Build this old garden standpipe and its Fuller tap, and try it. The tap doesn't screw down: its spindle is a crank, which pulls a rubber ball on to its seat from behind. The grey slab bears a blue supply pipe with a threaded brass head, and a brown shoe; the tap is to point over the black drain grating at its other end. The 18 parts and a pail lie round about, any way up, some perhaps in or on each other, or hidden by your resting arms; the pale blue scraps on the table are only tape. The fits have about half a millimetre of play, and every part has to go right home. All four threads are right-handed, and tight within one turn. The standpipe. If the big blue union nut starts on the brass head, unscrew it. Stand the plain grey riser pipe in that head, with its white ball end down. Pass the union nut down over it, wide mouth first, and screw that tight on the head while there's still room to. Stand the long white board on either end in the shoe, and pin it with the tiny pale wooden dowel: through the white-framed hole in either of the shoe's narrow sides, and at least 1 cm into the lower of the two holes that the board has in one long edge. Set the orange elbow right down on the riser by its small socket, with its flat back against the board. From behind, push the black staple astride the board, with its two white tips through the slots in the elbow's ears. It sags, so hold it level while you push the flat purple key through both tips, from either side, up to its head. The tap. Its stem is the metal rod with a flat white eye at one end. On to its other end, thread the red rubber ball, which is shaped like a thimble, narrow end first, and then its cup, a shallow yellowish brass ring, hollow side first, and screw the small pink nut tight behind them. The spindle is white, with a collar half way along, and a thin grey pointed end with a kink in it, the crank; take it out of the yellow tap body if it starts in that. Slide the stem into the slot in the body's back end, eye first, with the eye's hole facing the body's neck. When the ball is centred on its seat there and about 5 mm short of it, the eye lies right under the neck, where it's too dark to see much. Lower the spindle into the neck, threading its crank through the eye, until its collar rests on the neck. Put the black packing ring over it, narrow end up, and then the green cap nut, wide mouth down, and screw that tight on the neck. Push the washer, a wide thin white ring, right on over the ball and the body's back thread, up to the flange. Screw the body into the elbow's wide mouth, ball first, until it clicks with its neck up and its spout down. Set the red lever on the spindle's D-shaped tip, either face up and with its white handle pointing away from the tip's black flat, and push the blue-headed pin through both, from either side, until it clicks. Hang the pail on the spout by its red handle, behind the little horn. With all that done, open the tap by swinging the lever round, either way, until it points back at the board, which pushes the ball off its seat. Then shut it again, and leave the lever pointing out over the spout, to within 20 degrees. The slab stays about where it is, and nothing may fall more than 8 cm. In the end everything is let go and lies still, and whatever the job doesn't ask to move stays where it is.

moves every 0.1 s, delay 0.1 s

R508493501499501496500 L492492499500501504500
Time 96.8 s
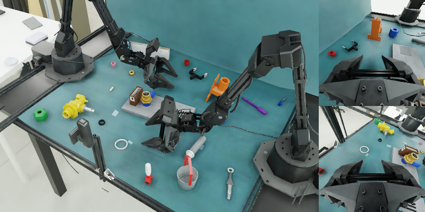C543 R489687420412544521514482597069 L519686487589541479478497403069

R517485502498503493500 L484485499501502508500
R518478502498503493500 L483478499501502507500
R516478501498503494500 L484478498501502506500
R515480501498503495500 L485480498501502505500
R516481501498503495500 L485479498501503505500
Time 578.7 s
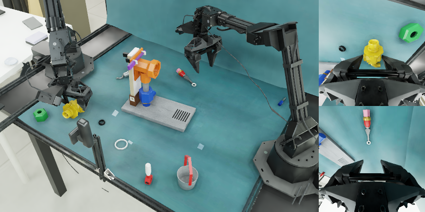C543 R546673490507599488582501557063 L426691455502600507408499538068

L502507502
L502505502
L502502500
L502501500
L502501500
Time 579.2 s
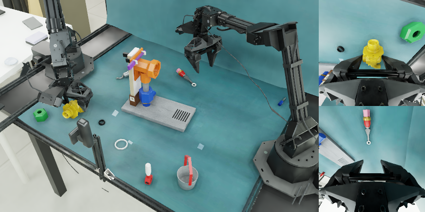C543 R546673490507599488582501557063 L426693456502600507408499538068

L502501500
L502501500
L502501500
L502501500
L502501500
L502501500
L502501500
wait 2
L500500500500500500460
L500500500500500500460
L500500500500500500460
L500500500500500500460
L500500500500500500460
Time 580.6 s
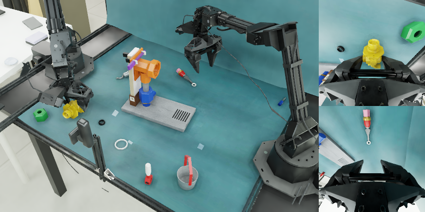C543 R546673490507599488582501557063 L426693456502600507408499538060

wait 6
R500498499505494502500 L500492500
R498497498510489505500 L500484500
R498496496513486506500 L503478501498495500490
R496497494514485506500 L505475499495491499490
R496498493514484505500 L508476501492484498490
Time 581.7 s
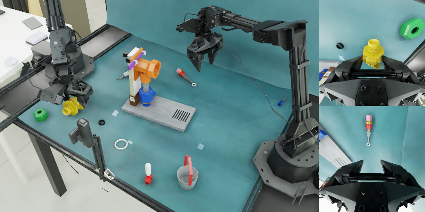C543 R546671491502600501575498567063 L427690458502600509407499536060

R496499492514483505500 L509478504491481498490
R496499492514483504500 L510481508492479499490
R496500493514484504500 L511484510493478499490
R496501493514484503500 L511485511493478500490
R497501493514484503500 L511486512493478500490
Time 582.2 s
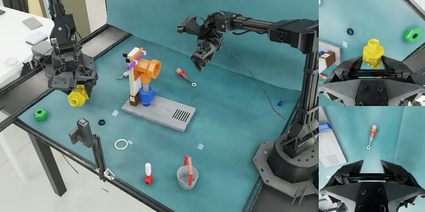C543 R544667489490596526555484582063 L432682461503600499400503503060

R496501492514485503500 L511487512493478499490
R496502493515485503500 L511487511493478499490
R495502492515485502500 L510487511493479499490
R495502492515485501500 L511487511493479499490
R496503492515485501500 L511487511493478500490
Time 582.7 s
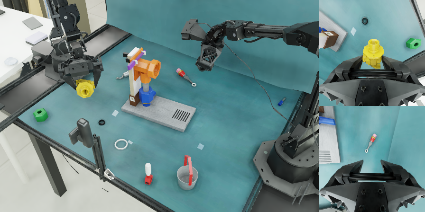C543 R543664488478586546536464586063 L437677467505599491405502469060

R496504493515485501500 L511488511493478500490
R496503493516486500500 L511488510493478500490
R496504493516487500500 L511488510493479499490
R495504492516486500500 L510488511493479499490
R495505492516486499500 L511488511492479499490
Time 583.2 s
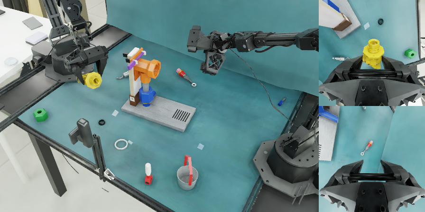C543 R543661487467573560520443580063 L441673472509598485419499442060

R495505492516488499500 L511488511492479499490
R496506492516488499500 L512488510492478499490
R496505492516488498500 L512488510493478499490
R496505491516488498500 L511488510493479499490
R497505492517489498500 L511489510493479500490
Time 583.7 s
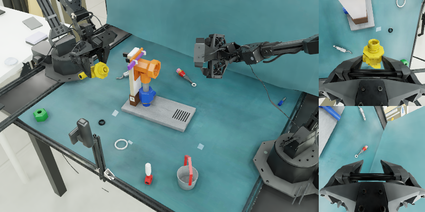C543 R541658485455554571504422562063 L446668478517596478443492419060

R498506493517490498500 L512489511492479500490
R498506493517491499500 L512489511492479500490
R499507493516492499500 L512488511493479499490
R499508494517492498500 L512488511493479499490
R499511494517492497500 L512488511493479499490
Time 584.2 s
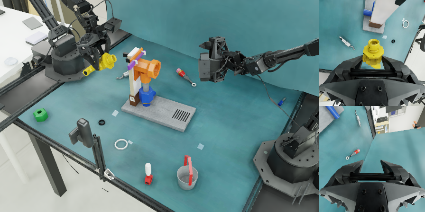C543 R539653482444531576494406534063 L451664483525594475472482406060

R497512497514494497500 L513488511492479500490
R495512499512495498500 L513488511492479500490
R493517503505497498500 L513487512492479500490
R492519508 L513487511492479499490
R495518507 L514485511492479499490
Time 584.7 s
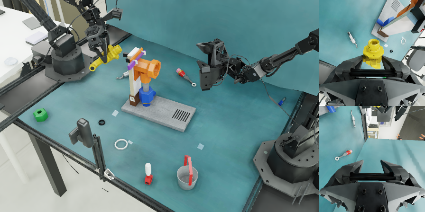C543 R536653483438516577489401511063 L455660490533591474508470405060

R497514504 L515484510492479499490
R499512502 L517483511492479499490
R499512501 L518482511492480499490
R499513501 L518483511492480499490
R499513501 L519483511492479499490
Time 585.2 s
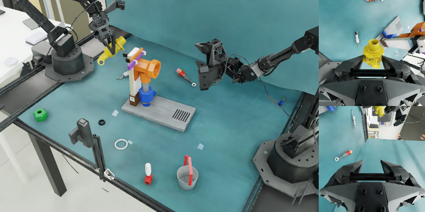C543 R536653484438516577489401511063 L460656495539589476536462415060

R499513501 L519483510492479500490
R499513501 L521483511492480500490
R499512501 L522485510492480501490
R499510500 L523486511492480502490
R500505500 L524487509492481502490
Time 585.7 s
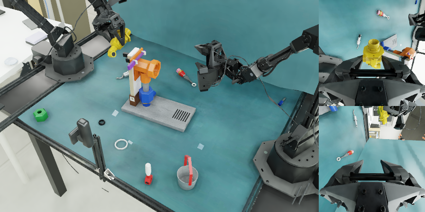C543 R536655484438517577489401513063 L466652501544588479562454436060

R499505499 L524488508493482502490
R500504499 L526490507493482503490
R500504499 L528490506492482504490
R499504499 L531492506491482504490
R499504499 L532493505491482505490
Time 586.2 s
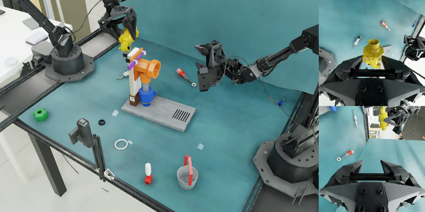C543 R536655484438517577489401513063 L476650505542589482582454466060

R499504499 L533495502491482506490
R499504499 L533496500491482506490
R499504499 L534499498491482506490
R499503499 L534501498491482506490
R499503499 L534502496491482506490
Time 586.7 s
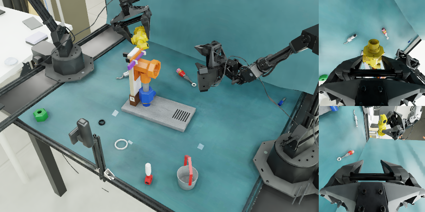C543 R536656484438517577489402513063 L487652505537591481592462495060

R499502499 L535502495491482506490
R499502499 L535503494491482506490
R499502499 L535504493491483506490
L532502494492485504490
L528501494493487504490
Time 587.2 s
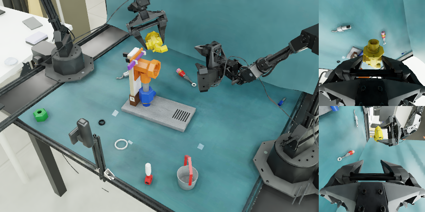C543 R536656484438518577488402513063 L500656503531593479593475526060

L527500494493487503490
L527500494493486503490
L528501494493485503490
L529500493493485503490
L528500493493486502490
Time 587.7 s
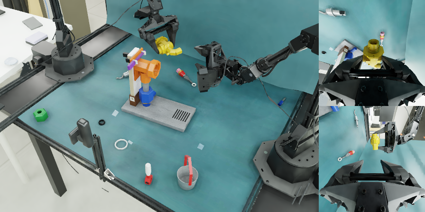C543 R536656484438518577488402514063 L512660501528593476585488552060

L525498493494489501490
L520496494495492500490
L517494494496493500490
L515494495497494500490
L514494495497495499490
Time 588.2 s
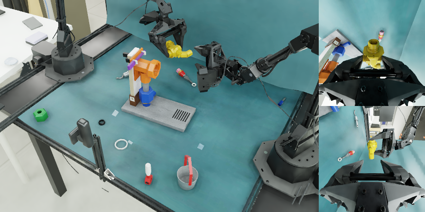C543 R536656484438518577489402514063 L518663500527593474577495563060

L513493494497495499490
L512493494497495499490
L512492494497496499490
L511492494497497499490
L508491495498498498490
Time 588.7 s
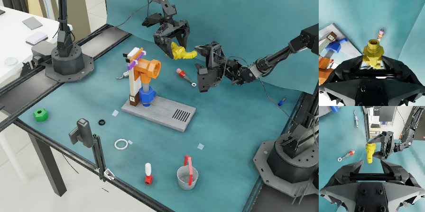C543 R536656484438518577489402514063 L522664499527593473572499570060

L506490495
L505489496
L505490496
L505490495
L505490495
L504490495
L504490495
L504490495
L504490496
L504490495
L504490495
L504490496
L504490495
R495502507501500502500 L504490495
R489504514502500503500 L504490495
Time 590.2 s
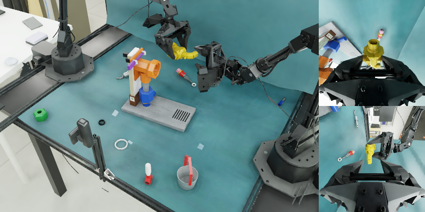C543 R535657485438518576489402514063 L522664499527593473571500570060

R486504518502499503500 L504490495
R484502519502499503500 L504490495
R485502518502499502500 L504490496
R485502516 L503492497
R486502515 L501494499
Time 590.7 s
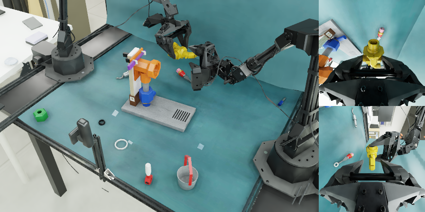C543 R530660491437515576491401512063 L523663498528592473571499570060

R487501514 L501495500
R490499510 L501495500
R492499508 L501495500
R492499507 L501495500
R492499507 L501495500
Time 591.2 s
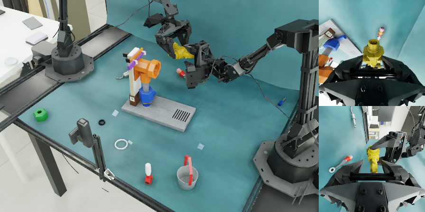C543 R527662496437514576492401512063 L523663498528592473571499570060

R493498507 L500496500
R493498507 L500496500
R493497507 L500497500
R493498506 L500497500
R495497504 L500496500
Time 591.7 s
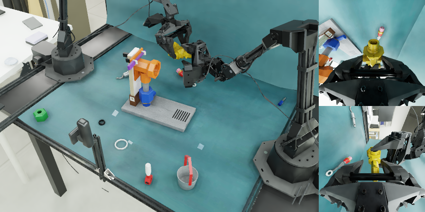C543 R524663499437515576492401512063 L523663498528592473571499570060

R496496502 L500497500
R496495501 L500496500
R497495501 L500497500
R497495501 L500496500
R498496501 L500496500
R498496501 L500496500
R498496501 L500496500
R498495501 L500496500
R498495501 L500496500
R499496500 L500497500
R498496500 L500496500
R498496500 L500497500
R498496500 L500497500
R498496500 L500497500
R498494500 L500497500
R498493500 L500497500
